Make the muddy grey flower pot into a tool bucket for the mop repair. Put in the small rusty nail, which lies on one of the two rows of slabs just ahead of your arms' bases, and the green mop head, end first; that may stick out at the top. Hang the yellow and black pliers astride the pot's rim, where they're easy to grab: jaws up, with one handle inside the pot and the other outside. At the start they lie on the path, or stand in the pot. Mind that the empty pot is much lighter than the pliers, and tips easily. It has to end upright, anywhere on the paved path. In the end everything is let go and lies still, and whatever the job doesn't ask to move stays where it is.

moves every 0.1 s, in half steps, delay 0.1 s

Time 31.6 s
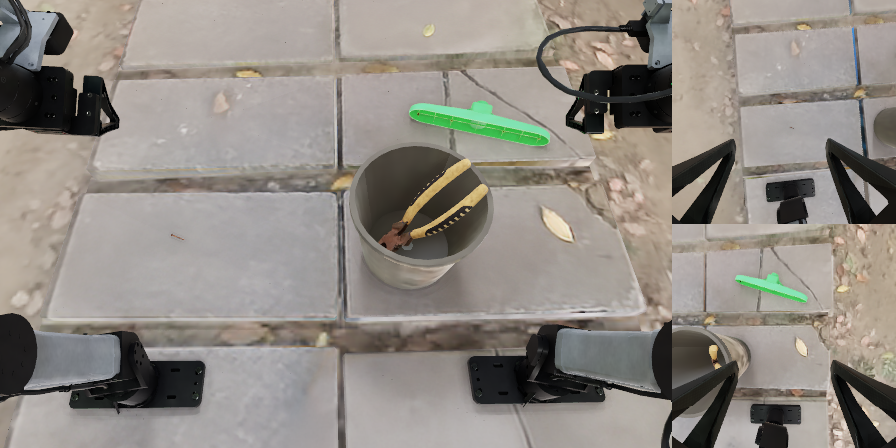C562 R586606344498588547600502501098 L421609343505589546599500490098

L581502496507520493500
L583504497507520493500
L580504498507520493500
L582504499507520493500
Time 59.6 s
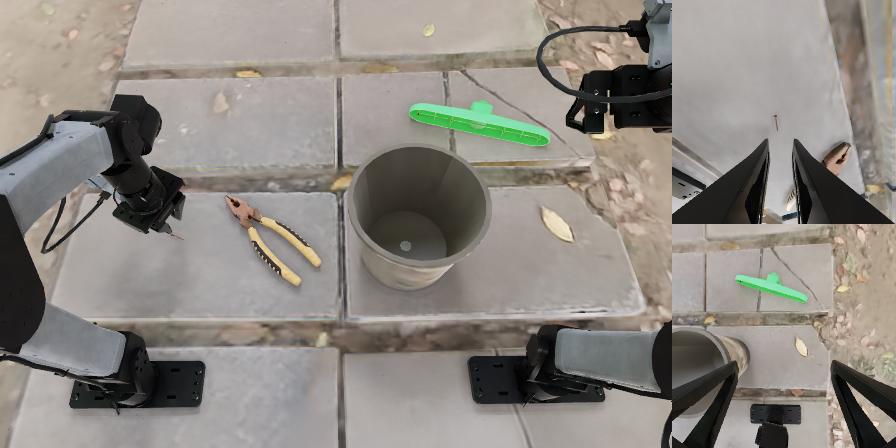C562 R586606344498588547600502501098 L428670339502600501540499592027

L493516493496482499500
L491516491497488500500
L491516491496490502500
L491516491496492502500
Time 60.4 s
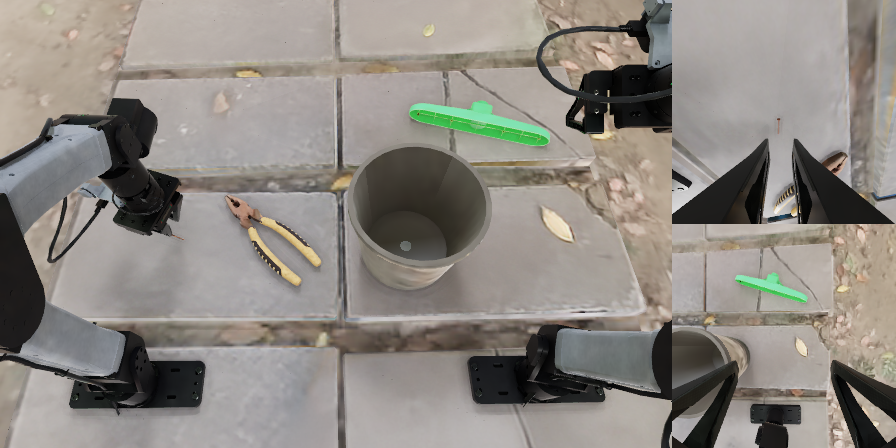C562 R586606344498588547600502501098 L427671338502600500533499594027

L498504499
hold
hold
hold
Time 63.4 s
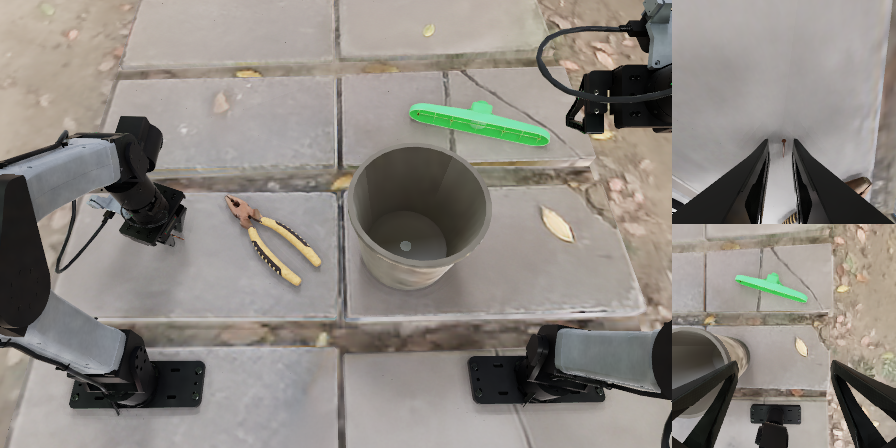C562 R586606344498588547600502501098 L426680337502600498535501593027

L503504500500502500473
L503504500500502500490
L504504501
L504504501
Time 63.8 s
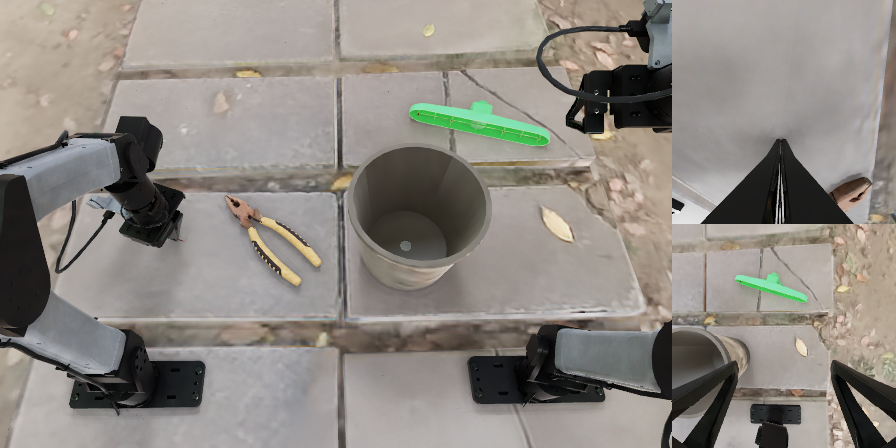C562 R586606344498588547600502501098 L426680337502600498535501593003

L503504500
L503504500
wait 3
L502484501500504500498
L500466500502508501498
L510448500504524501498
L519430504509538501498
L535416510516550502498
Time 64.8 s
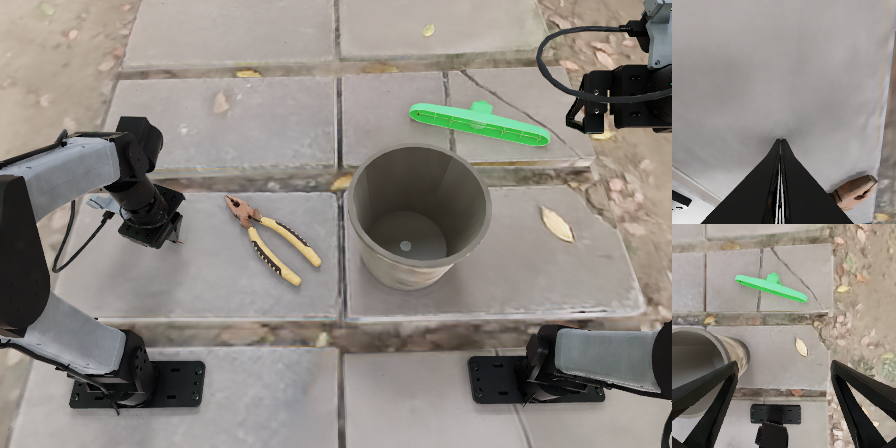C562 R586606344498588547600502501098 L427678336501600497542502591003

L545412510518556503498
L553416505515558503498
L557418503513556502498
L559420503513556502498
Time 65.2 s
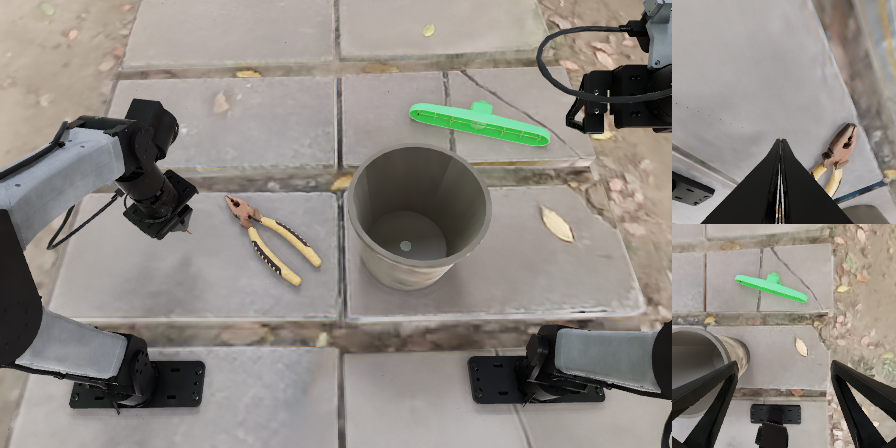C562 R586606344498588547600502501098 L437667337502600504568496574003

L560418501516554502498
L564418499517554500498
L564416499519552501498
L564416499520552499498
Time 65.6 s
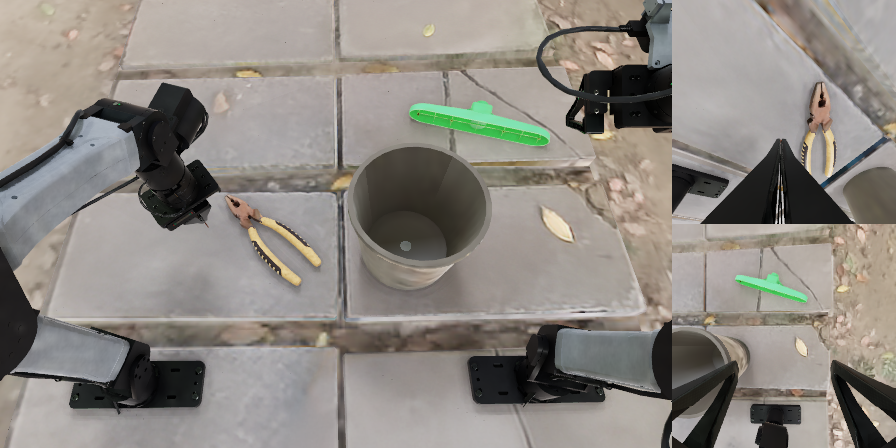C562 R586606344498588547600502501098 L447659337504600508583492555003

L564418499520552499498
L564418499520550499498
L566418497520550499498
L567418498521550498498
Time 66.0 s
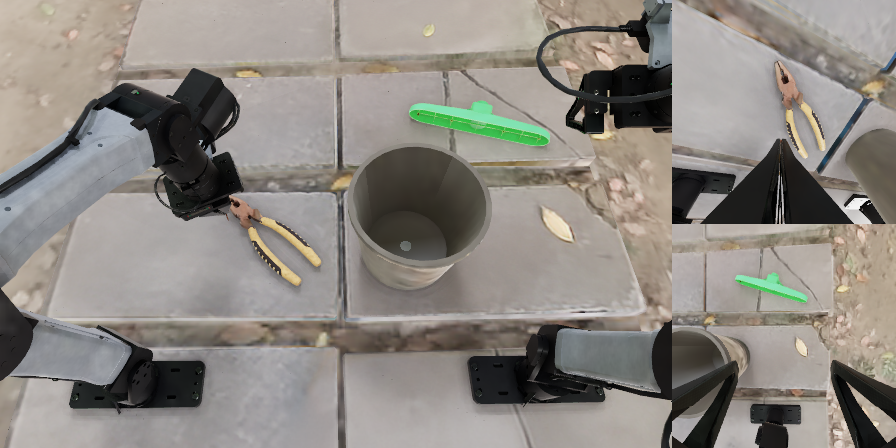C562 R586606344498588547600502501098 L459650336508599514594488531003

L567422496520550499498
L567426496518550498498
L567430496517550500498
L569434495520550499498
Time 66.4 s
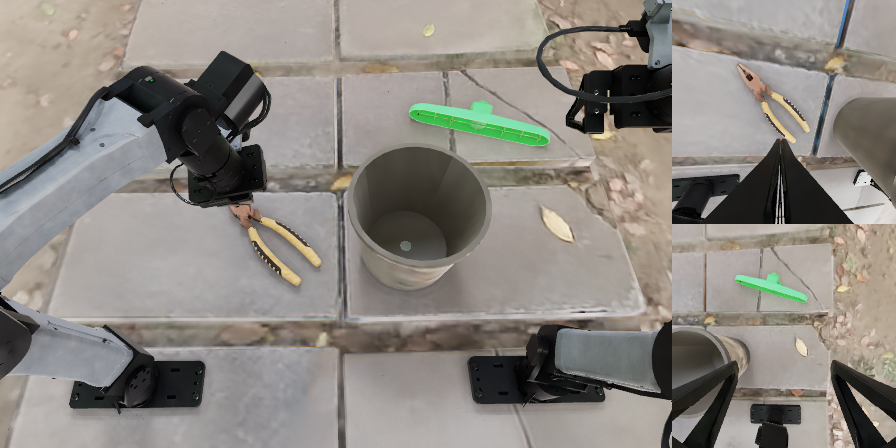C562 R586606344498588547600502501098 L470640335513597519599485506003

L571434494520552499498
L572432492521552498498
L572432495521550498498
L573434493521550498498
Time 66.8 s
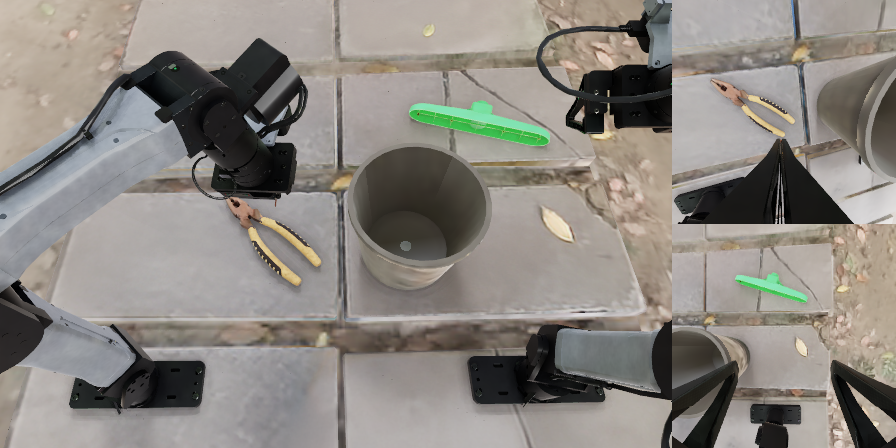C562 R586606344498588547600502501098 L484632332520595522596485477003

L575436491523552499498
L576440490524552497498
L576442490524552497498
L579448489524552497498
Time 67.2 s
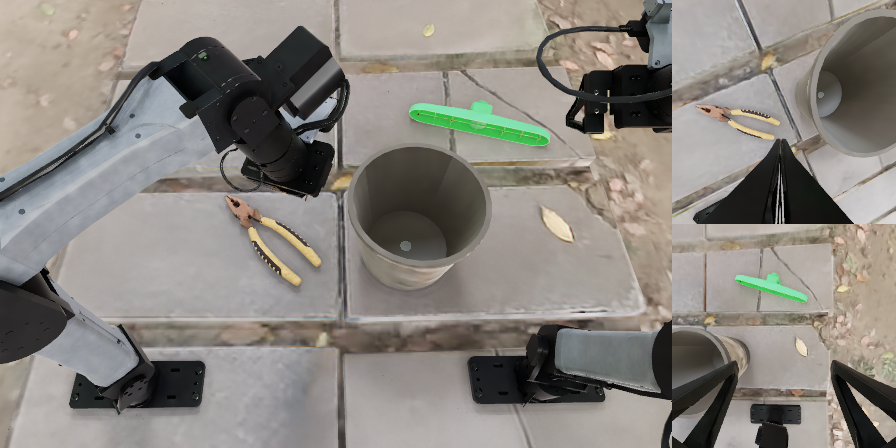C562 R586606344498588547600502501098 L495627330526594524588487455003

L583454490524552497498
L586464490524552497498
L587470491521552498498
L561472497518538495498
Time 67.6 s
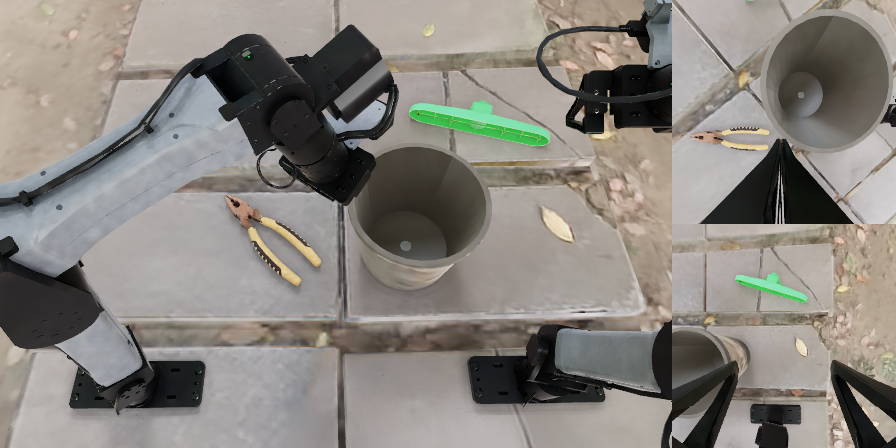C562 R586606344498588547600502501098 L509625328531592523572493431003

L556476498518536495498
L552478495516532494498
L559478495517532493498
L551478497515526493498
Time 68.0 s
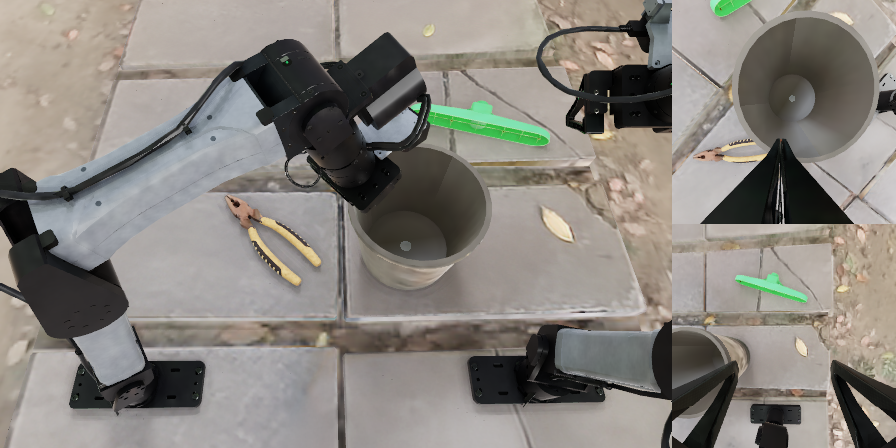C562 R586606344498588547600502501098 L515626326533592522563496422003

L543478501513522492498
L539474503513518492498
L538474502512518489498
L537476499511516491498
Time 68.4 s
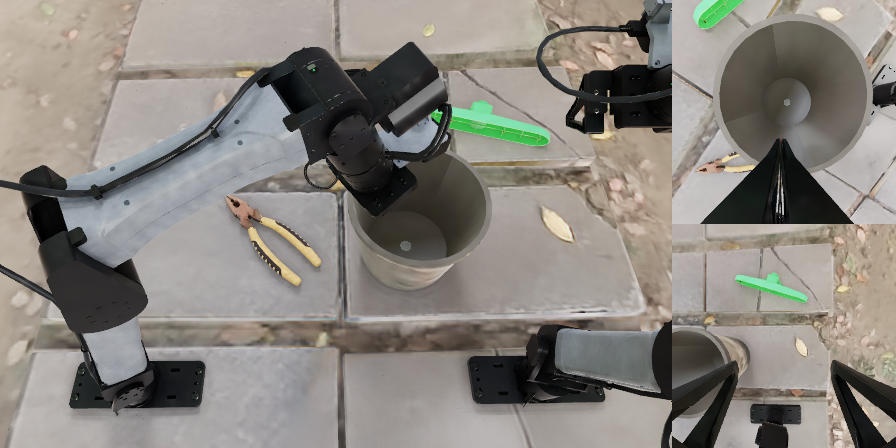C562 R586606344498588547600502501098 L519627326533592521556499417003

L534478500511516491498
L536478501510514490498
L535478503510514490498
L535474503510512490498
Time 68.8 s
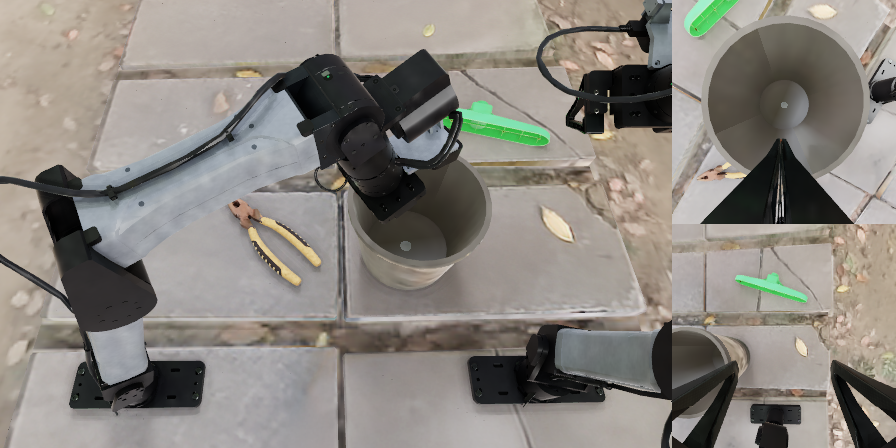C562 R586606344498588547600502501098 L522629325534592521551501414003

L529472504510510490498
L524470500508508489498
L519468501508506489498
L518468503508506489498
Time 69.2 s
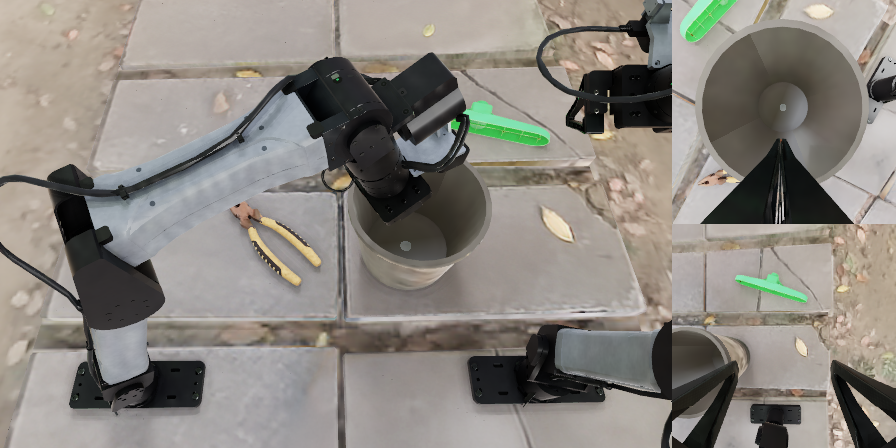C562 R586606344498588547600502501098 L523630325534592521550501413003

L518468503508506489498
L516470502507506490498
L514470500507504490498
L510478500503502492498
